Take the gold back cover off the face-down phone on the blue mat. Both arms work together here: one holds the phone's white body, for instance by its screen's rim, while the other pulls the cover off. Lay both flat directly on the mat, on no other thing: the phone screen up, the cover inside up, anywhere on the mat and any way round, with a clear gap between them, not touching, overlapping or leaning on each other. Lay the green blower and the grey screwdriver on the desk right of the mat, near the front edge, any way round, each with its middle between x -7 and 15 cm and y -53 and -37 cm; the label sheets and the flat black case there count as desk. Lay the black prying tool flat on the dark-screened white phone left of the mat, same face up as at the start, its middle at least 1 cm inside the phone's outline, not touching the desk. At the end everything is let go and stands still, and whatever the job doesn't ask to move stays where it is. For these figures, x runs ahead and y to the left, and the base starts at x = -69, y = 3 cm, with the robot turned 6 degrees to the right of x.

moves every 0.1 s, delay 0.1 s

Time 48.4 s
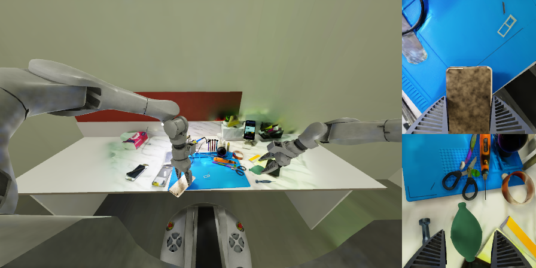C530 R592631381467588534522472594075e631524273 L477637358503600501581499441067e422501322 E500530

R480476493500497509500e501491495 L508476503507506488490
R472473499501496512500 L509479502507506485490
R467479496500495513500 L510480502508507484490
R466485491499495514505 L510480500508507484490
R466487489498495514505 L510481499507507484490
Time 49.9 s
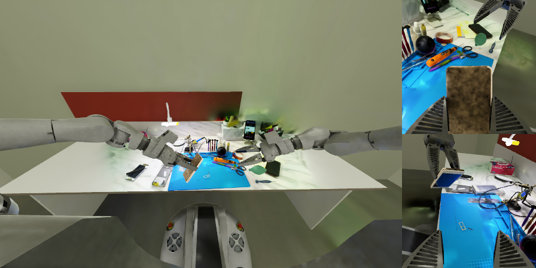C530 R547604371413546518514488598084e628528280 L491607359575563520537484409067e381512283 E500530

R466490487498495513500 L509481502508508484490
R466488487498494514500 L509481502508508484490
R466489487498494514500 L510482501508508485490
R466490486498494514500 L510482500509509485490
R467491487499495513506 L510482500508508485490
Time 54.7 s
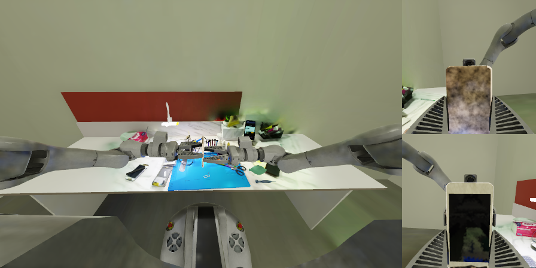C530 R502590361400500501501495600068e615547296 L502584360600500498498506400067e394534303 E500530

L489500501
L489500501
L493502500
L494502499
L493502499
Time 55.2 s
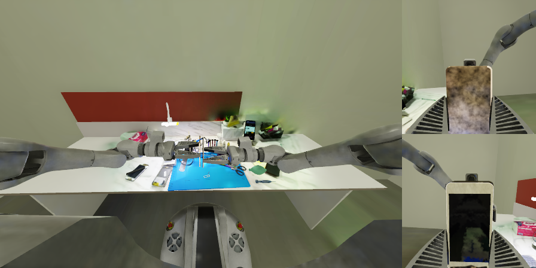C530 R502591361400501501501496600068e615547296 L499584360600500498499506400067e393534302 E500530

L492502500
L492502500
L493502500
L495502499
L497502499
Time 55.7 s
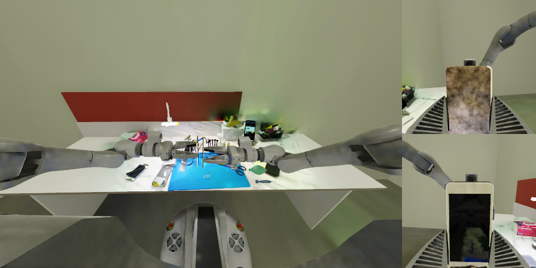C530 R502591361400501501501496600068e615547296 L496584360600500499499506400067e393534302 E500530

L499502499
L499502499
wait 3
R503500500
R506501500
R511504500500500496490
R515507502500500492490
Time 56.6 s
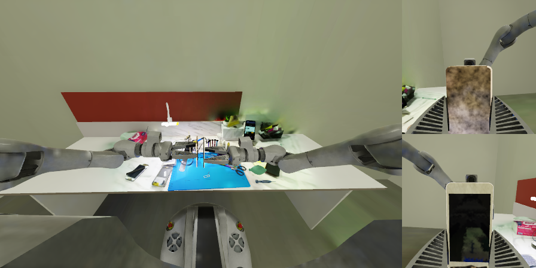C530 R503591361400502501501496600068e616546296 L495584360600500499499506400067e393534302 E500530

R517510504500500488490
R517512506500500485490
R516513507501500482490
R515512507502500481490
R515512507502501481490
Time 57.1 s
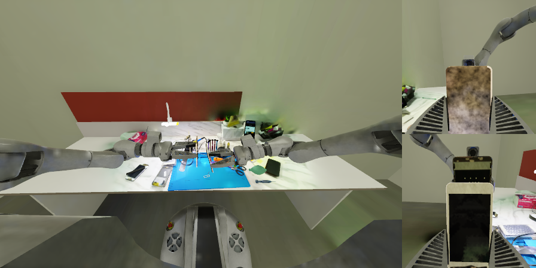C530 R512600361404528500499497600068e621535294 L495584360600500499499506400067e393534302 E500530

R515511508501501482490e506477495
R514511507501500482490e504480497
R515514507501500481490
R515515506501500481490
R514514505501500481490
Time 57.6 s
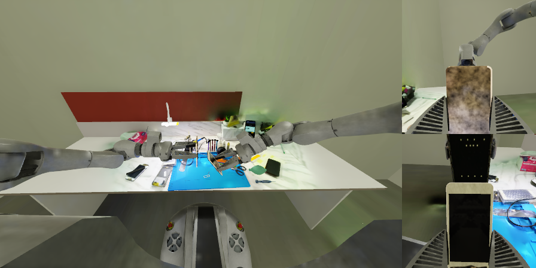C530 R520609363419558501499497600067e623522293 L495584360600500499499506400067e393534302 E500530

R513514504501499481490
R513515504501499481490
R513516504501499480490
R514517503500499480490
R514517503500499480490e482484519
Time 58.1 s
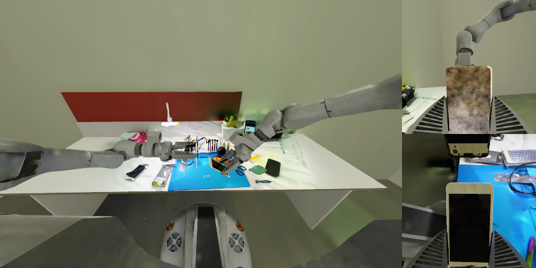C530 R527618365443582501498498600067e618511299 L495584360600500499499506400067e393534302 E500530

R515518503500499480490e479487520
R514518502500499481490
R514519501500499481490
R512517502501499481490
R512517502501499480490
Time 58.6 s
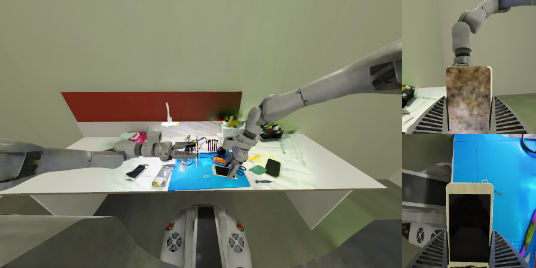C530 R536627366474596500497499600067e607504309 L495584360600500499499506400067e393534302 E500530

R510520502500499483490
R508523500499499486490
R503516499499500492490
R499514498499500496490
R499514500500500498490
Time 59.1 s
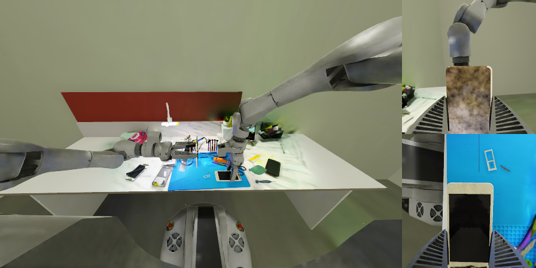C530 R541636367497600500496500600067e593504318 L495584360600500499499506400067e393534302 E500530

R499515499500500498490
R499512498
R498510498e498512503
R497508499
R499508499
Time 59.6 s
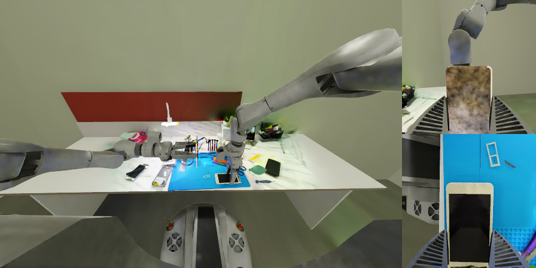C530 R541641367500600501496499600067e591507320 L495584360600500499499506400067e393534302 E500530

R499507499
R498506500
R498505501
R498505501
R497503500
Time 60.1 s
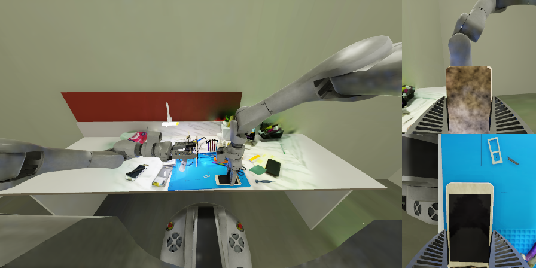C530 R542644367500600500497500600067e591510320 L495584360600500499499506400067e393534302 E500530

R497502500
R497501500
R496501500
R497501500
R497501500
R497501500
R497500500
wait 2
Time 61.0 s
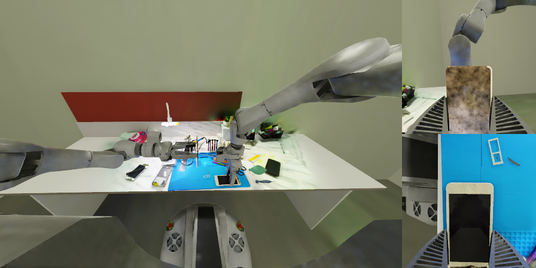C530 R541644367499600500497500600067e591510320 L495584360600500499499506400067e393534302 E500530

R500500500500500499522
R500500500500500499522
R501501500500500500517
hold
hold
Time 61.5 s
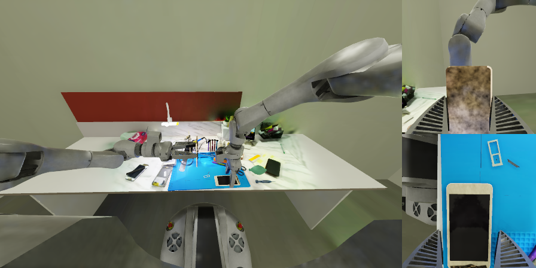C530 R541644367500600500496500600087e590510320 L495584360600500499499506400067e393534302 E500530

hold
hold
R501497499
R501493500
R499484501500500502500
R498478500499501504500
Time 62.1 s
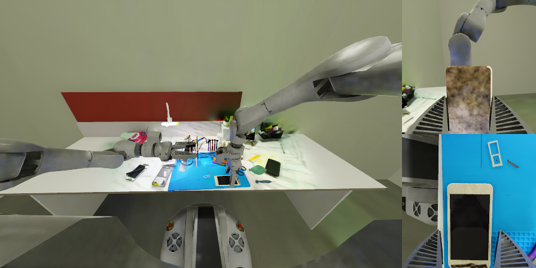C530 R541643367499600500496500600087e592509320 L495584360600500499499506400067e393534302 E500530

R493474499500500509500
R490473499500500513500
R488474499500501517500
R486475499500501519500
R486476497500500520500
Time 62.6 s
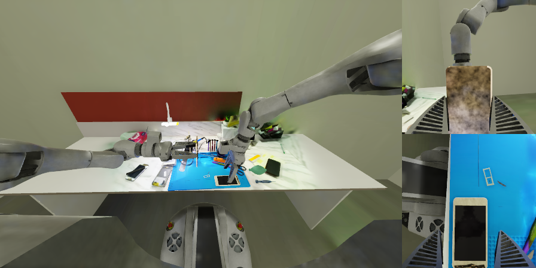C530 R536631366479598500496499600087e603506312 L495584360600500499499506400067e393534302 E500530

R485477498500500520500e535518473
R485477498499501521500e531523473
R485479496499501521500
R486479497499501521500
R485479498499500521500
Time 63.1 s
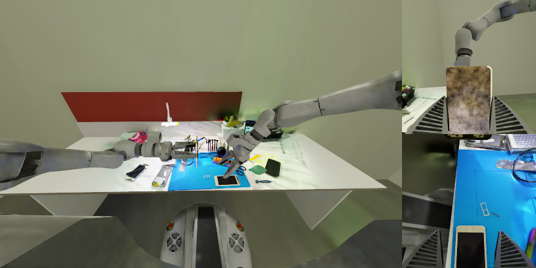C530 R528620365446584501497497600087e618514299 L495584360600500499499506400067e393534302 E500530

R486479498500500520500
R486479497500501520500
R485478497499501521500
R486480496499500521500
R486481496499500520500
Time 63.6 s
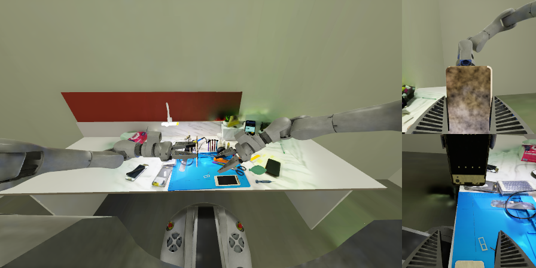C530 R520609364420560501498496600087e623525292 L495584360600500499499506400067e393534302 E500530

R487481496499500520500
R486481496499500520500e497531497
R486483495499500520500e495532498
R487486492498500520505
R486485493499499520505
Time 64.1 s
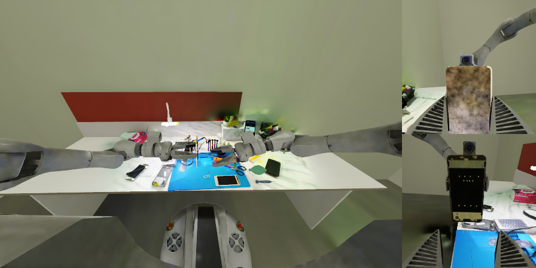C530 R513598364404528502500495600088e622538291 L495584360600500499499506400067e393534302 E500530

R486485494499499518500
R488489494499499515500
R491492495500499511500
R494495496500499507500
R496497498500500503500
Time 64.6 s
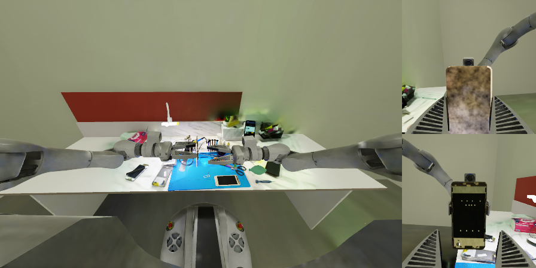C530 R507591362400502501501495600091e617549292 L495584360600500499499506400067e393534302 E500530

R498498499
hold
hold
hold
R495499500
R490500500
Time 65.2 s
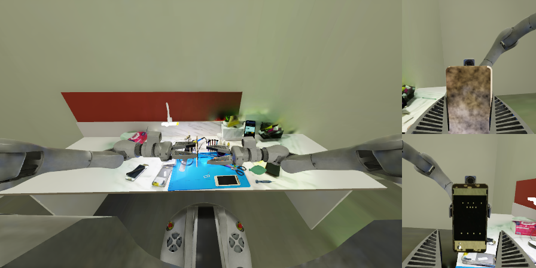C530 R506590362400500501501496600091e617551292 L495584360600500499499506400067e393534302 E500530

R484500499
R481500498
R482500498
R488500499
R490500499
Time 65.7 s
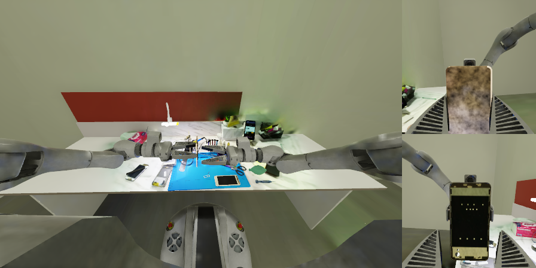C530 R500591361400500502502495600091e615551294 L495584360600500499499506400067e393534302 E500530

R490500499
R491500499
R492500500
R492501500
R492501499
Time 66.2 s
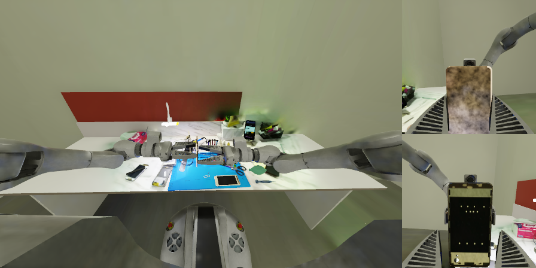C530 R496590362400500502502495600091e614551295 L495584360600500499499506400067e393534302 E500530

R492501499
R495501499
R497500499
hold
R499501500499499500469
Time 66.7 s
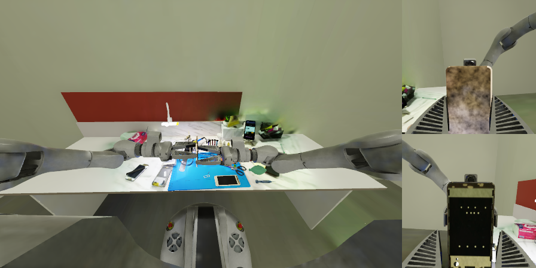C530 R494590361400500501502495600091e614551296 L495584360600500499499506400067e393534302 E500530

R499501500499499500469
R499501501499500500484
R500501500499500500493
R500500500499500500493
R500500500500500500493
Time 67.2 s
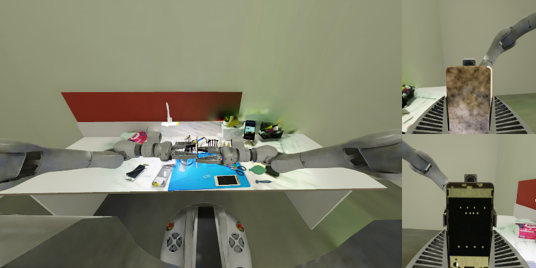C530 R494591361400500501501496600067e613551296 L495584360600500498498506400067e393534302 E500530

hold
hold
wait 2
L500499501500500500526
L500499500500500500526
L500499500500500500519
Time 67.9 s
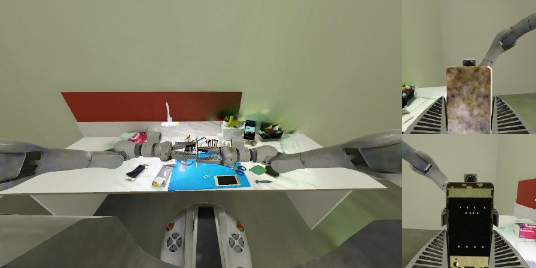C530 R494591361400500501501496600067e613551296 L495584360600500499499506400080e393534302 E500530

L500500500
hold
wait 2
R502501500 L497501500
R505501500500500499490 L494501500
R507504501500500495490 L486502502500499503500
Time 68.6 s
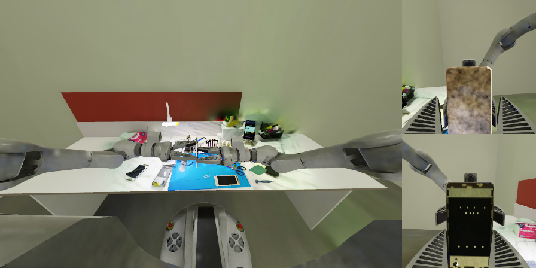C530 R494591361400500501501496600067e614551296 L495584360600500498498506400091e392533301 E500530

R506508501500500492490 L481504503499499505500
R503511505500500487490 L475508503498498510500
R500514505500500484490 L472511504498497514500
R498513507501501482490 L471510507498496516500
R496515507501501481490 L471510508497495517500
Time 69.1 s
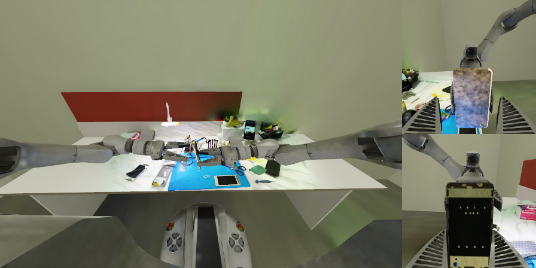C530 R495598361402520500500497600067e617542297 L484588361599516501501503400091e388526296 E500530

R495514507501501481490 L471510508497495518500
R494515506500501480490 L471510508498496518500
R493516504500500480490 L471510508498496518500
R494516504501499480490e490479516 L472510507497495518500
R494517504501499480490e486481518 L472509507497495517500
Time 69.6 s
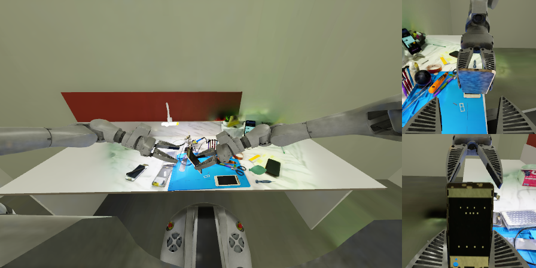C530 R492607363414552501500498600067e616528302 L470596364588547506507500400091e382516286 E500530

R494518504500500480490 L472510507498496517500
R493518503501500480490 L472511508498496518500
R492515503501500480490 L473510507497496518500
R492516503500500480490 L473510507497496518500
R493517504501500480490 L473511506497496518500
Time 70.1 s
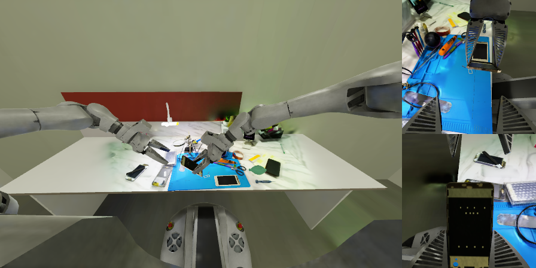C530 R489616364437578501500499600067e604518313 L455602368568572509515499401091e381509282 E500530

R494517505501500480490 L475511506497496518500
R494517504501499480490 L475510506497496518500
R493517504501499480490e442497519 L478509505498497515500
R493518503500500480490e438502515 L481508504498498513500
R494522500499500480490 L487506502498498509500
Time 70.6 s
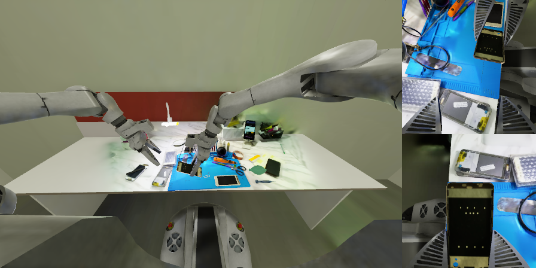C530 R487625367467594501500499600067e579512324 L442608371544589510522500403091e383505285 E500530

R492520499500500480490 L493503501499499506500
R492521499500500483490 L496503500500500503500e503492504
R495524498499499485490 Le503492503
R498517499500499491490 L503492506
R496514498500500495490 L503495503
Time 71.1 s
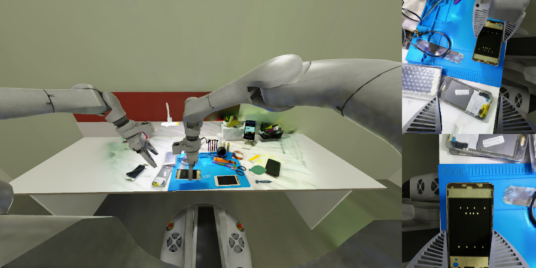C530 R484634368495600500500500600067e550518326 L439610371536593509524501403091e384502287 E500530

R501514501500501497490 L502499500
R501514500500500497490e491519497
R502511500e494517498
R501511497
R501509499 Le503494503
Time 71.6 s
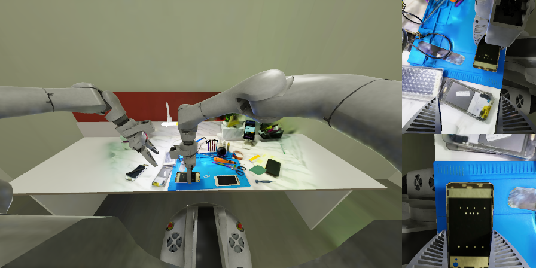C530 R483640368499600500500500600067e544525324 L439609371537593510524501403091e384501287 E500530

R500507500 Le503493503
R501507501 L500493506
R501506502
R501505503 L499504497
R501504503e500510499 L499503498
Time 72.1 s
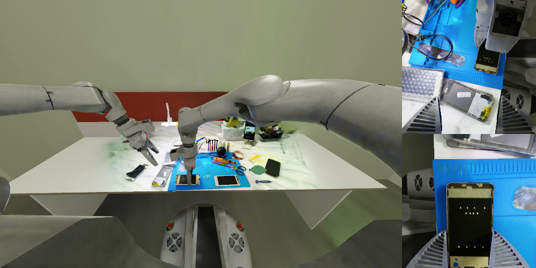C530 R483643367499600499500501600067e543527324 L439609371537592510523501403091e385500287 E500530

R501503502e500509499
R503503498
R503502499
R502501500
R502500500
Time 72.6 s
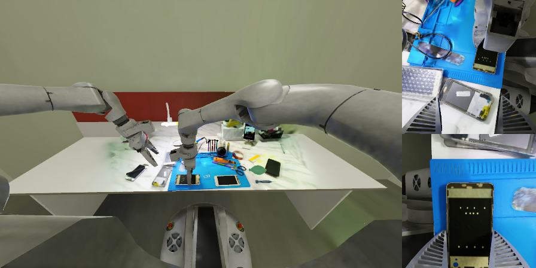C530 R483644368499600500500500600067e544529324 L439609371537593510524501403091e385500287 E500530

hold
hold
R501500500500500499522
R501500500500500499522
R500500501500500500517
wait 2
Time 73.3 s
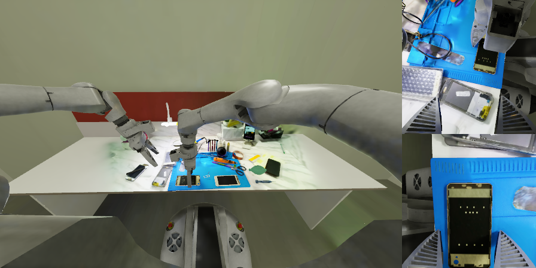C530 R484644367500600500500500600087e543529324 L439609371537593510524501403091e385500287 E500530

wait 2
R499497500
R500493500
R501485500
R501479500
R505473500500501503500
R509469500500501506500e535480508
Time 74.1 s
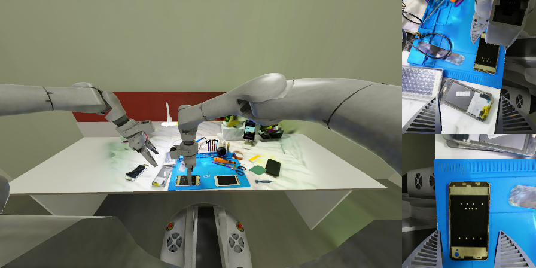C530 R484639367499600499499501600087e547525325 L439609371537593510524501403091e385500287 E500530

R517469504501501508500e548481508
R522471505501501509500
R523471504500501510500
R520470504500501511500
R517473504500501510500
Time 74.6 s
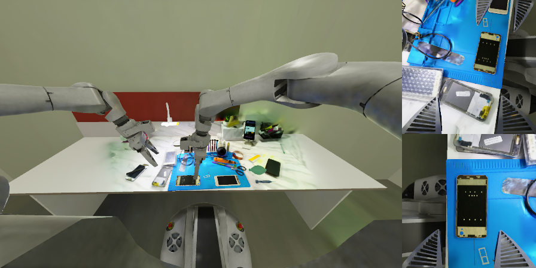C530 R493625367485599499500501600087e568517326 L439609371537593510524501403091e385500287 E500530

R514476503500500509500
R509482502500500506500
R508488502501500504500
R504494501
R502498502
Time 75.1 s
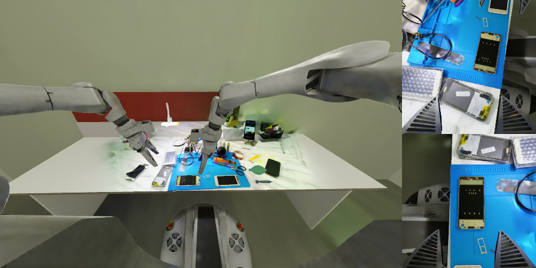C530 R498617367474597499500501600087e584513323 L439609371537593510524501403091e385500287 E500530

R500499503
R499499502
R499499502
R499499502
hold
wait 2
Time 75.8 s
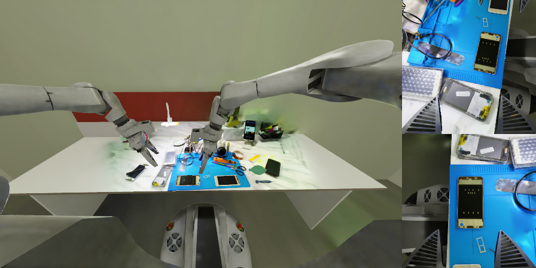C530 R498617367474597500500500600087e584512323 L439609371537593510524501403091e385500287 E500530

hold
hold
hold
hold
hold
